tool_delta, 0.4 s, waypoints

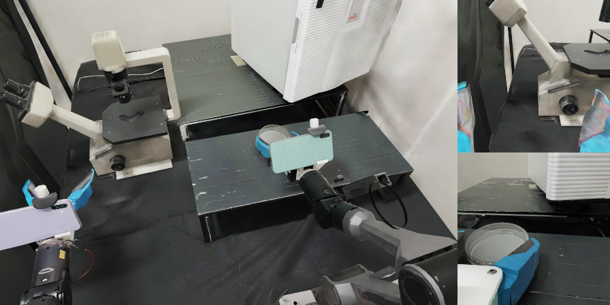R 132 605 590, -23 20 95, 97 0 24, 91. L -408 574 434, -28 8 96, 96 0 28, 109. Camera 776, 0 75 66, 100 1 0

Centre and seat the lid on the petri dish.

R503498505499502501518 L511492500502504499500
